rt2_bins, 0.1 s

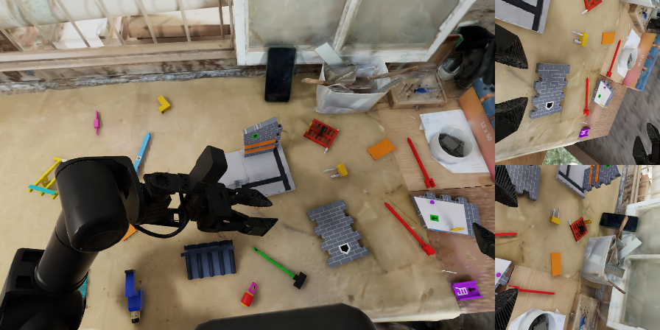R 270 -439 200, 75 33 -58, 39 -92 -3, 95. L 305 -45 132, -1 -84 -54, -93 -18 31, 38. Camera 164 16 718, 40 -3 -91, -7 -100 0

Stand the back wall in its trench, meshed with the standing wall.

0 128 128 128 128 128 128 0 124 114 114 126 119 133 156
